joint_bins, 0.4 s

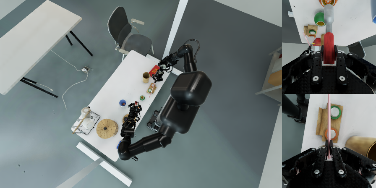R joints 83 -51 -40 92 35 2 -26, 282 -265 103, 5 31 -95, 97 19 12, 7. L joints -68 46 15 -103 110 4 -8, 316 69 187, 26 -75 -61, 95 32 2, 26. Camera 147 261 1297, 16 -25 -95, -85 -53 0

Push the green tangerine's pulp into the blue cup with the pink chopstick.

104 132 127 104 146 143 126 0 128 128 128 128 128 128 128 17
